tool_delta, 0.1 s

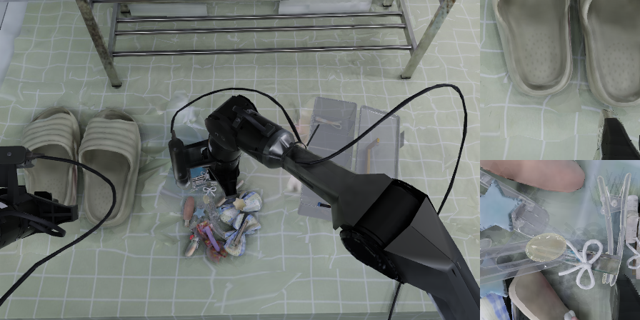R -41 746 350, -12 99 11, -23 -14 96, 13. L -288 593 226, -1 86 51, 100 -1 2, 20. Camera 761, 0 89 45, 100 0 0

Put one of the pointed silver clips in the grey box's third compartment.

R498500500499501500499 L500500500500500500499
